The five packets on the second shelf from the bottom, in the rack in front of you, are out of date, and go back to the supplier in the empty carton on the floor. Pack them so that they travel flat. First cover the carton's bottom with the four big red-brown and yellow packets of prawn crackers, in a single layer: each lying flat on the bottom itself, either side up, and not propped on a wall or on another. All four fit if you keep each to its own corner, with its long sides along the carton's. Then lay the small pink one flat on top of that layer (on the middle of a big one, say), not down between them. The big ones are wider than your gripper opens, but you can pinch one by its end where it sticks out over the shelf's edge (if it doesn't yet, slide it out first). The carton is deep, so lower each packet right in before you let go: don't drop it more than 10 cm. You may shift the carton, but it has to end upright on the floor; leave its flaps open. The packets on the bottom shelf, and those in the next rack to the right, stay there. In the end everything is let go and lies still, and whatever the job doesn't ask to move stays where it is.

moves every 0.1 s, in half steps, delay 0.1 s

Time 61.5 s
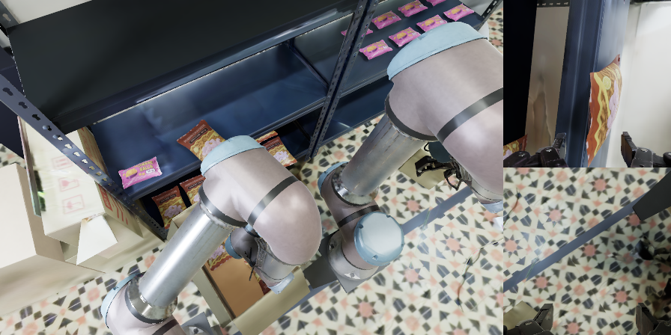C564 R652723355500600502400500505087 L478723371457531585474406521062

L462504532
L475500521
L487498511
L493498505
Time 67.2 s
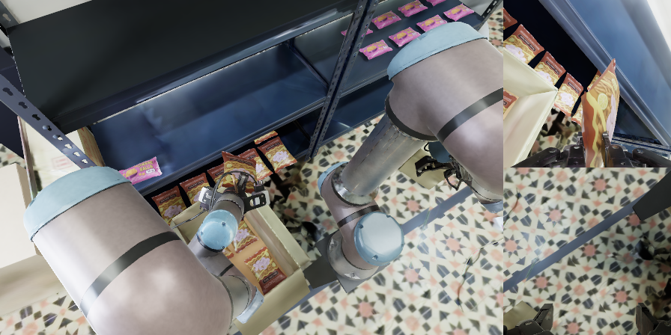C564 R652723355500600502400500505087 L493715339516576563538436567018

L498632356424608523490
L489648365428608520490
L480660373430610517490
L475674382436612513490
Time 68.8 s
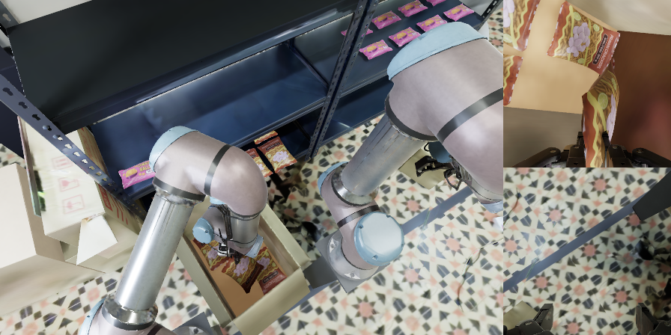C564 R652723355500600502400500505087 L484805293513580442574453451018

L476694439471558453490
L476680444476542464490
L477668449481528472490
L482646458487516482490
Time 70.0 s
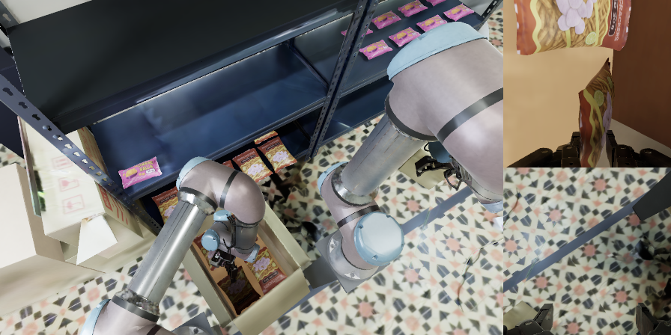C564 R652723355500600502400500505087 L479848281511567426542430443038

L502502501500500500516
hold
hold
hold
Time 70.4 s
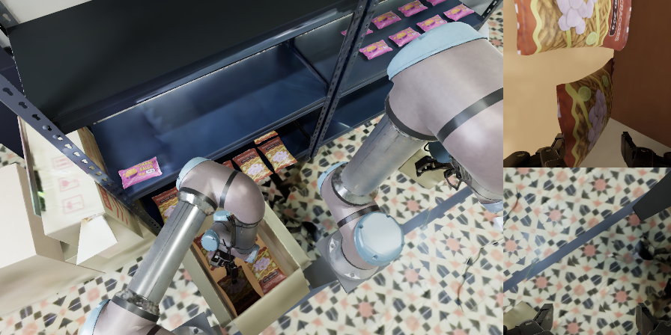C564 R652723355500600502400500505087 L479849281512567426542429443062

hold
hold
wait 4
L495502504502500501525
L492506511504500502525
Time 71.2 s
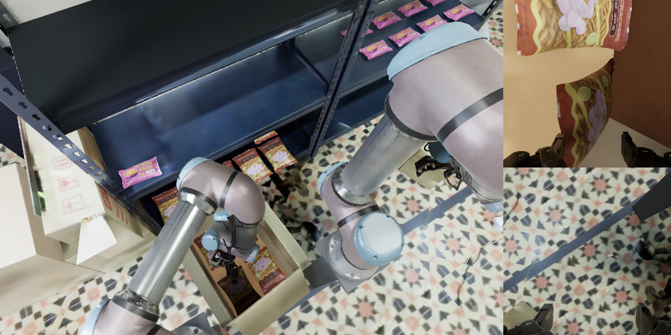C564 R652723355500600502400500505087 L479849281511567426542429443062

L487510520507500504525
L482516529511500506525
L480516528511500506508
L480516528511500506500
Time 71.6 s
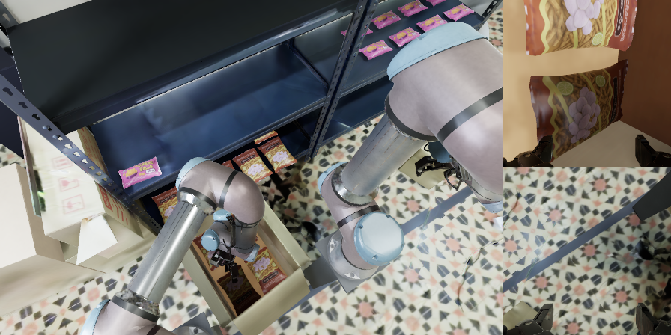C564 R652723355500600502400500505087 L478850283510568428543431441087

L485512519507500504500
L491508513
L493504508
L495502504
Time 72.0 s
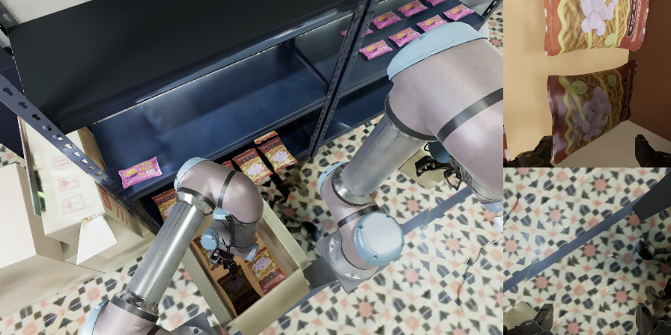C564 R652723355500600502400500505087 L476851286509571430544434439087

hold
hold
hold
hold
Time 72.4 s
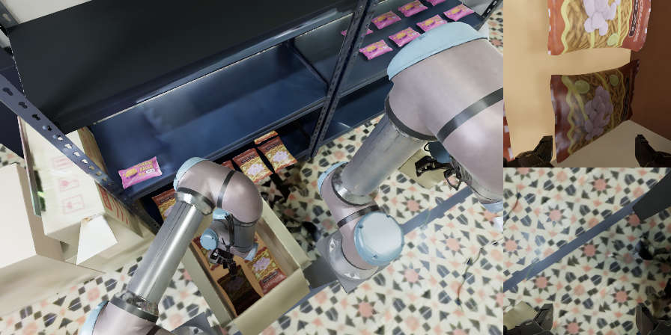C564 R652723355500600502400500505087 L476851286509571430544435439087

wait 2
L496478503501504507500
L492456507504506514500
L482412517504508522500
L471374528505510528500
L458332536507510533500
L448302542508510536500
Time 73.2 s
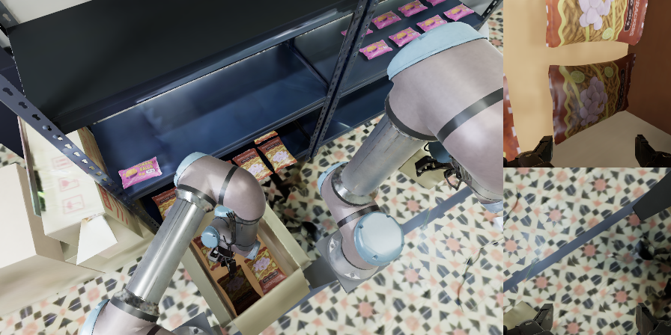C564 R652723355500600502400500505087 L473843288501573431547439436087

L439276549509508539500
L433260552510506540500
L427250556514506542500
L423244558517504541500
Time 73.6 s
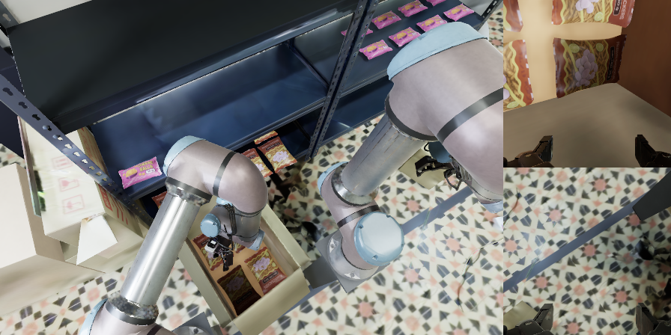C564 R652723355500600502400500505087 L467818293487574434554449433087

L418242563521504541500
L415242565524504540500
L410244570526504541500
L407246575528504540500
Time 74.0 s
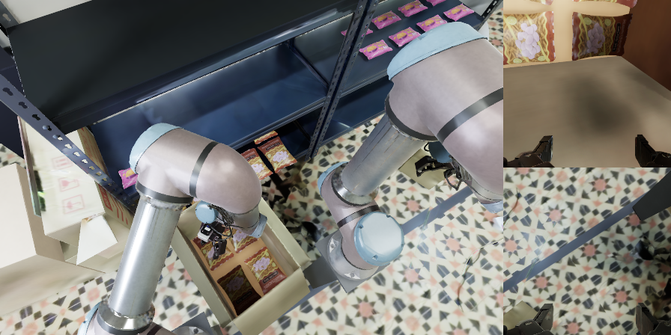C564 R652723355500600502400500505087 L457787301473575440560464428087

L402250581528504540500
L397254585529506538500
L390262595527510538500
L383268603527512538500
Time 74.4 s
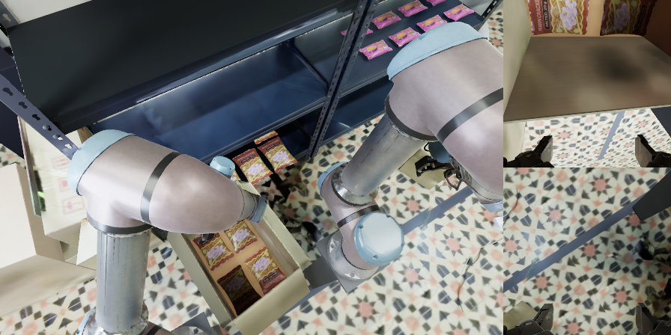C564 R652723355500600502400500505087 L446758311459576450563483424087

L376282615525516534500
L369294625521520532500
L366322635516524525500
L363348640512526520500
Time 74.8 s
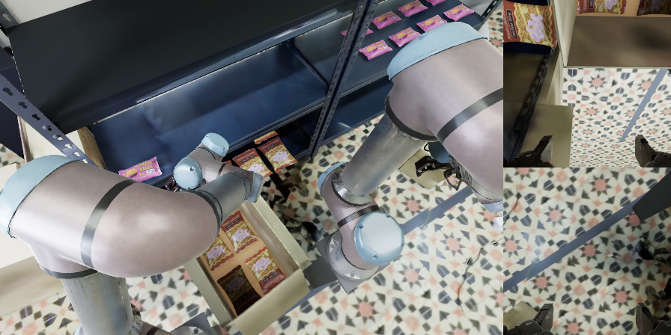C564 R652723355500600502400500505087 L431732324446574460559500419087

L368382640504528514500
L370410639500528509500
L384440626494524503500
L396466612489520499500
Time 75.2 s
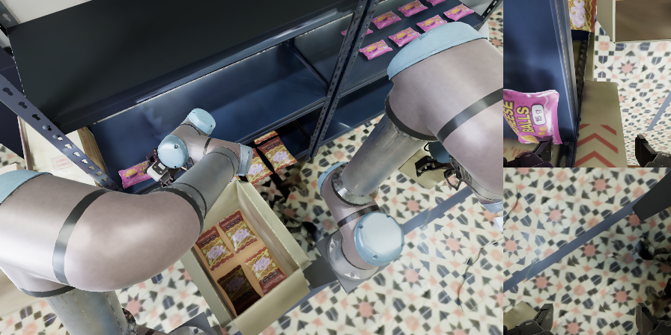C564 R652723355500600502400500505087 L416716341437571469549506413087

L420490582488514496500
L439510558489508494500
L461520534493504496500
L478524520
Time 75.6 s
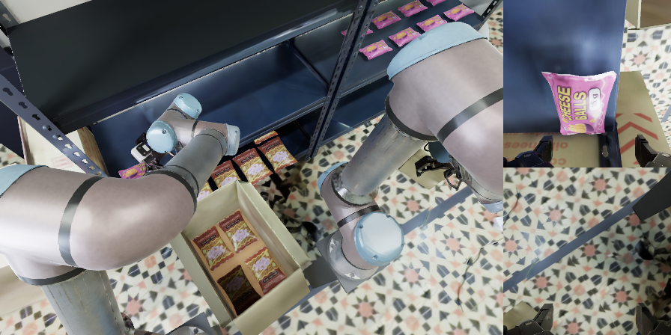C564 R652723355500600502400500505087 L405714352436571470543502410087

L488518509
L494512506
L498506504
L499504502
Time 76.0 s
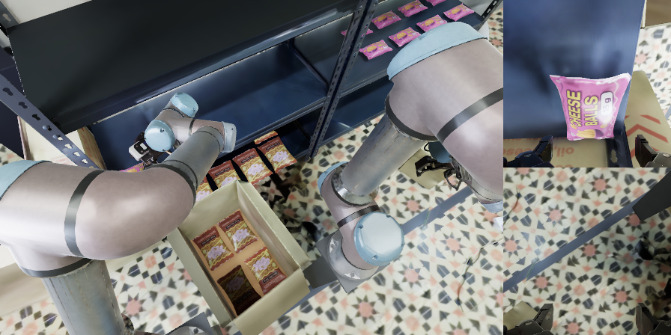C564 R652723355500600502400500505087 L403716354436571470543500410087

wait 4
L498512504
L495524504
L495538504
L495548504
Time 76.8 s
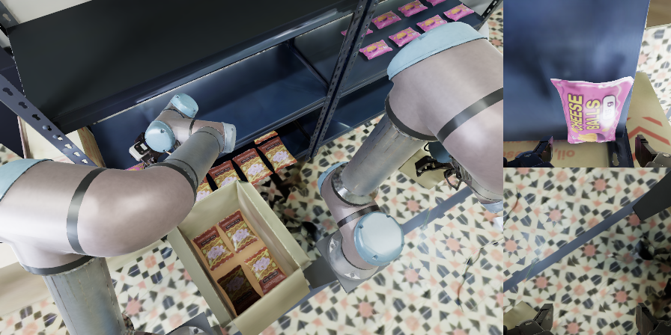C564 R652723355500600502400500505087 L403718354436571470543500410087

L496548503
L497548501
L498534499500500500460
L498524499500500500460
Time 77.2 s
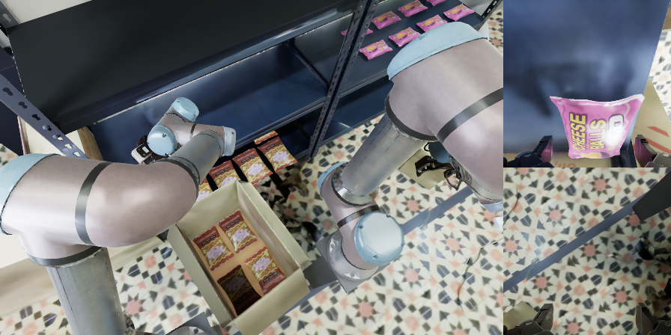C564 R652723355500600502400500505087 L402724355436571470543500410087

L499514497500500500460
L501506498
L501504498498500499460
L501502498498500499460
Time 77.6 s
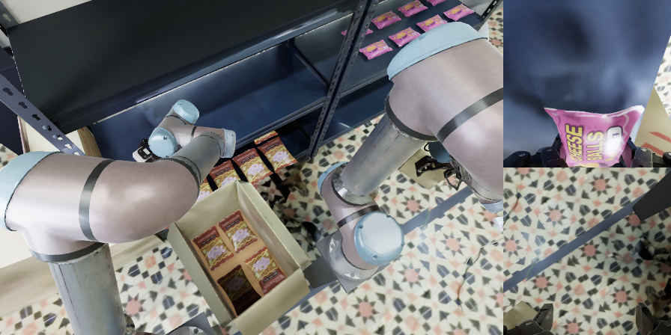C564 R652723355500600502400500505087 L402726355436571470543501410061

L501502498498500499460
L500500500500498500460
hold
hold
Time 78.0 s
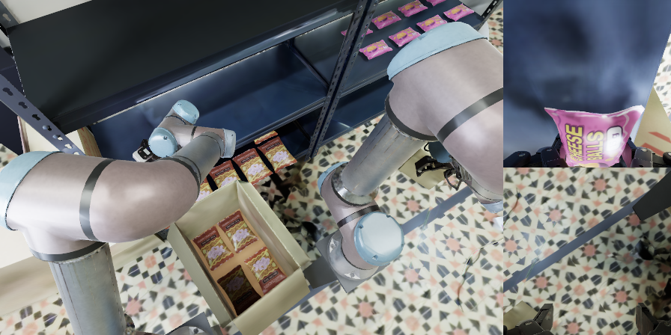C564 R652723355500600502400500505087 L402726355436571470543500410061

hold
hold
L505490503
L511480506
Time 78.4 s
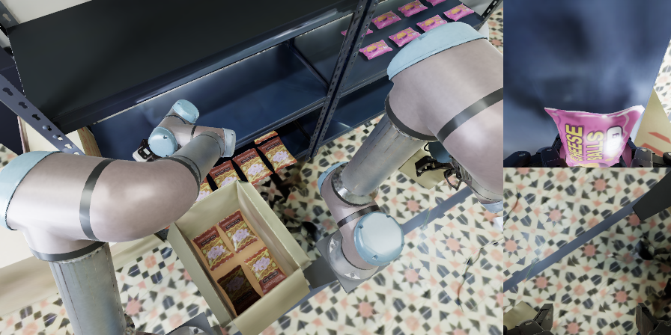C564 R652723355500600502400500505087 L402726355437571469544500410061

L519466510
L525452516
L529446518
L529448518
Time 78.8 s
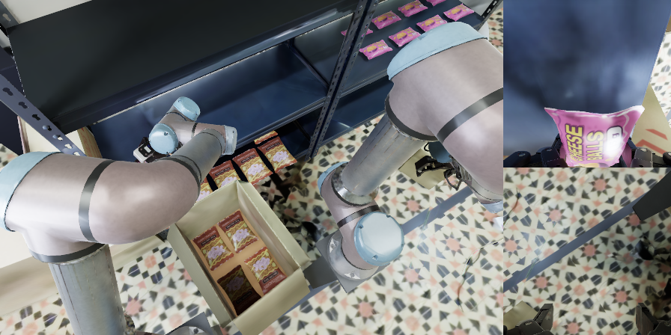C564 R652723355500600502400500505087 L404723356437571469544500410061

L523460512
L516472509
L511482506
L507490504
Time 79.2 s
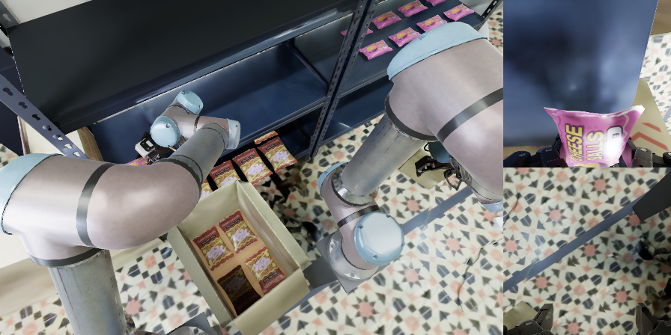C564 R652723355500600502400500505087 L406718357437571469544500410061

L505494503
L504496502
hold
hold
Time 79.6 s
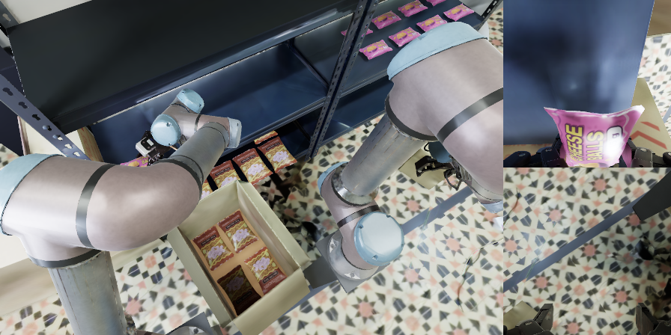C564 R652723355500600502400500505087 L407717357436571469544500410061

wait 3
L518498492502496501490
L538494484506492501490
L567494464508482502490
L590492446511474501490
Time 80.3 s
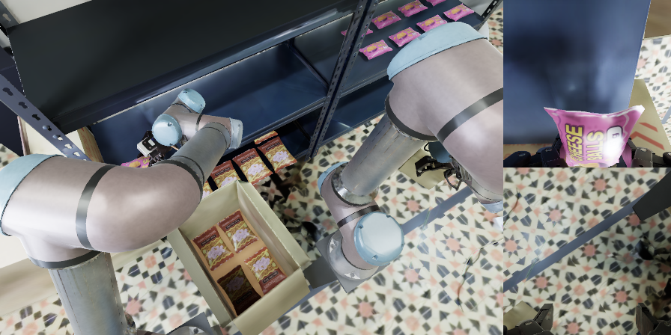C564 R652723355500600502400500505087 L409717357437571469545501411061

L612504424509464500490
L626514406509458500490
L637538390507450499490
L642558381507446499490
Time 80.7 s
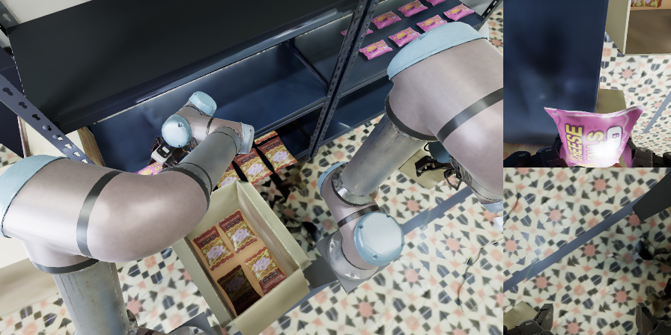C564 R652723355500600502400500505087 L421717349441572464556505417061

L647588375505442498490
L649612371505440496490
L649638371503440495490
L649660371501438494490
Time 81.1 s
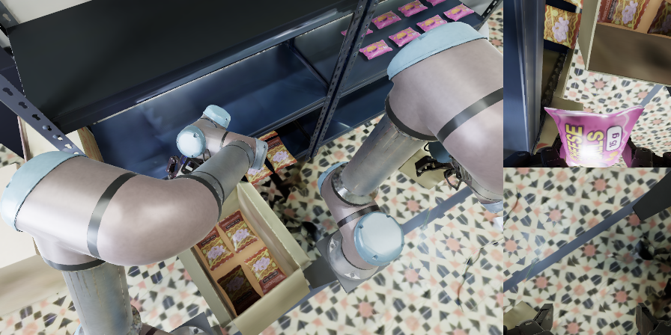C564 R652723355500600502400500505087 L439726335451574454574506433061

L645678374501440494490
L640690376499440493490
L634702379498442495490
L628710381498444495490
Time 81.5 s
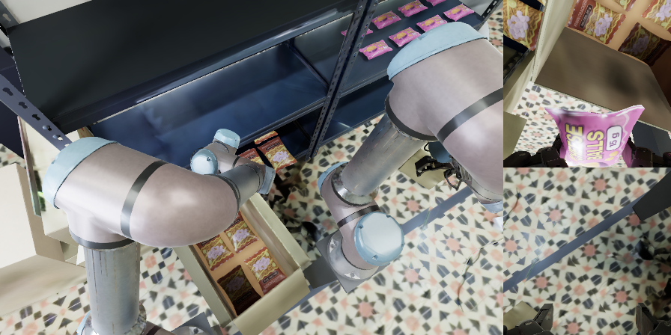C564 R652723355500600502400500505087 L456747320467576444588504453061

L618716382496446495490
L611722383496448495490
L602726382494452494490
L595730383494456494490
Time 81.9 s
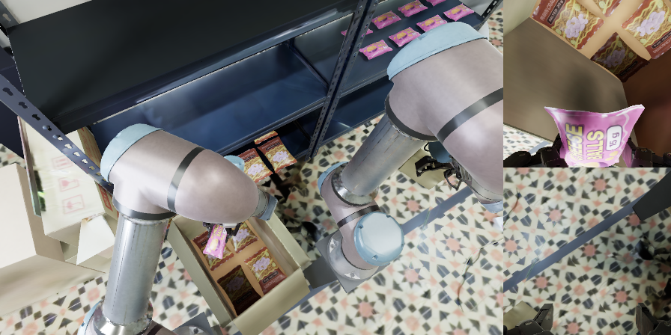C564 R652723355500600502400500505087 L471772307482576438597502474061

L583730384493460496490
L574732383493464496490
L560728385492470498490
L549726388492476498490
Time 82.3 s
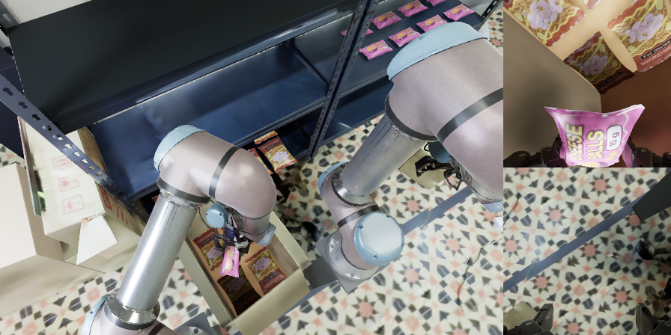C564 R652723355500600502400500505087 L482800293495575434600499491061

L534716391493482501490
L522708396492486502490
L510692405492492502490
L501678414492494502490
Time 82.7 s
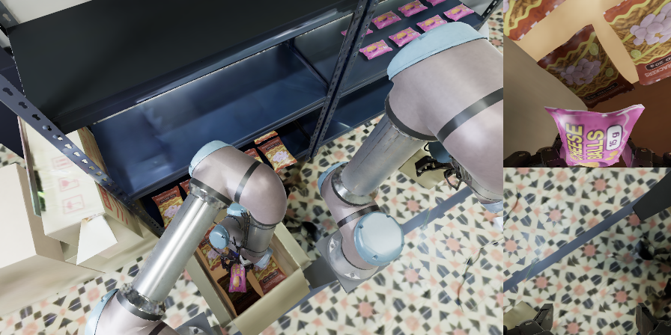C564 R652723355500600502400500505087 L487826281500573432600499499061

L496656436494496503490
L496638457
L495610475
L497588485
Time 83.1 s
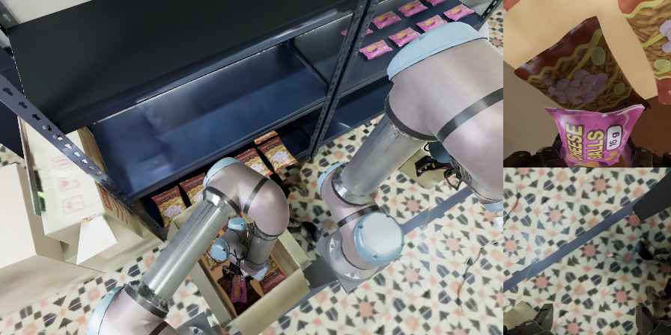C564 R652723355500600502400500505087 L487845273501571430600500501061

L498562492
L498544495
L498528495500500500526
L497516496500500500527
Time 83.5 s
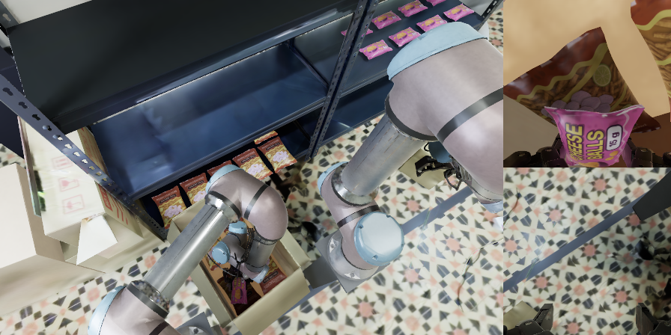C564 R652723355500600502400500505087 L487854272501571430600500502061

L497508496500500500526
L497504496500500500526
L497504496500500500520
L497502496
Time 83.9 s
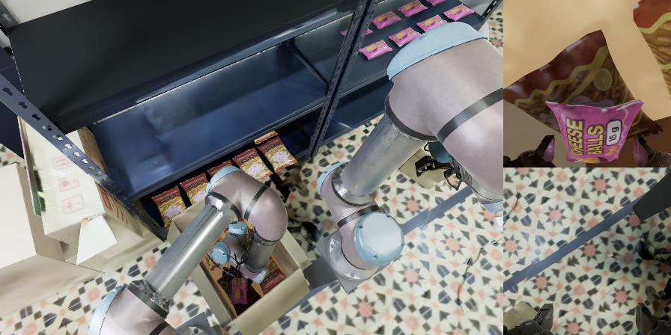C564 R652723355500600502400500505087 L487855272501571430600500502085

L497502496
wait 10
L502486501
L502474501
L502442501
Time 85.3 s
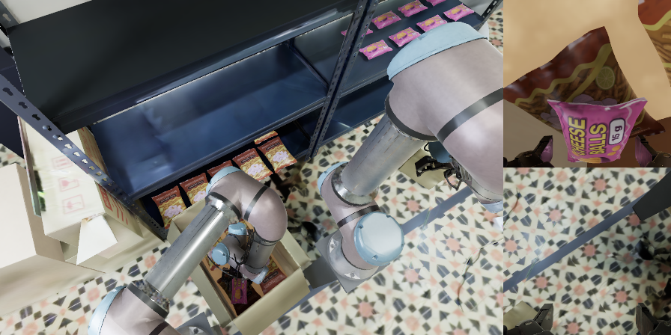C564 R652723355500600502400500505087 L487855271501571430600500501087

L503416504
L504382514
L506356523503504499500
L502330538505504498500
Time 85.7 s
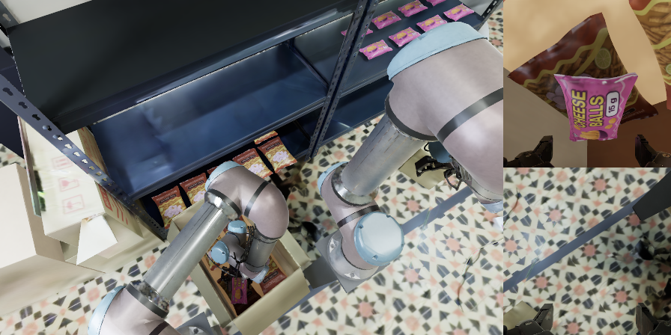C564 R652723355500600502400500505087 L487846272501571430600500501087

L496312546507506499500
L487296554509504500500
L478286558509502500500
L468282560512500499500
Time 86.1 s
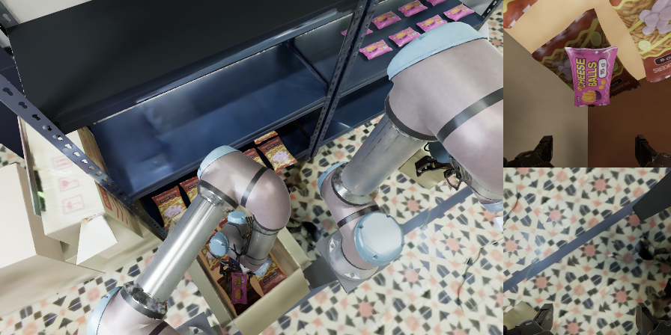C564 R652723355500600502400500505087 L487825277500573431600500499087

L461280561513500500500
L456284560514498499500
L452290560516498500500
L452304556516498500500
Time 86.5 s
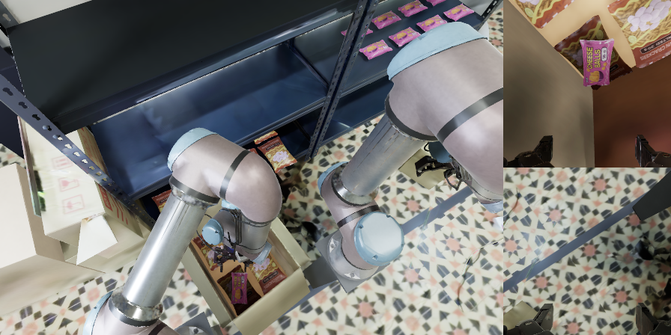C564 R652723355500600502400500505087 L483798284500576435600500499087

L451318553515498501500
L455342546513498500500
L460362540512496499500
L470396530509498500500
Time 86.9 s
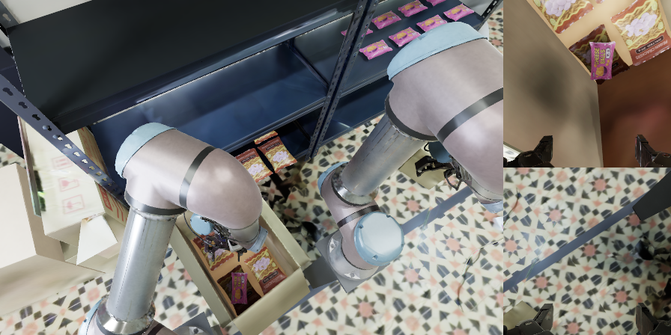C564 R652723355500600502400500505087 L477776291500580440600500500087

L479426523507498499500
L486454513
L491474509
L495486504
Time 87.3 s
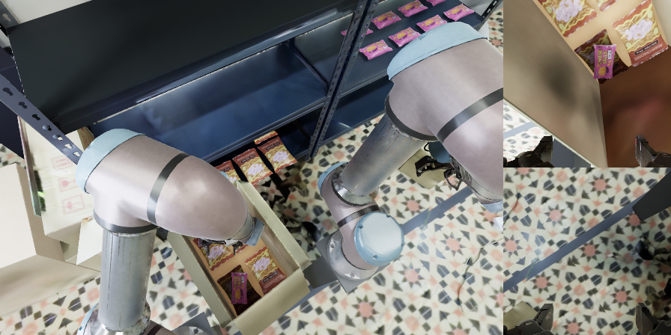C564 R652723355500600502400500505087 L474766293500582442600500501087

L498492504
L499496502
hold
hold
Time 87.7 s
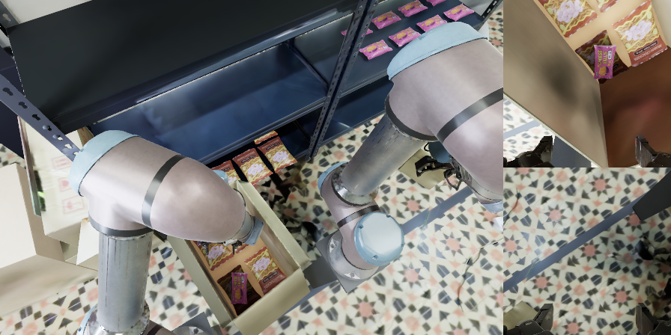C564 R652723355500600502400500505087 L474765294501582443600500501087

hold
hold
hold
hold
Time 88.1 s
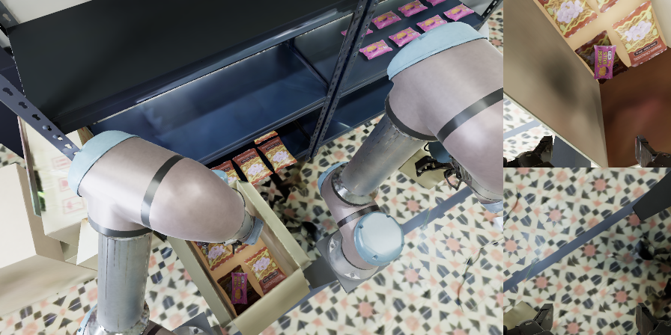C564 R652723355500600502400500505087 L474765294501582443600500501087

hold
hold
hold
hold
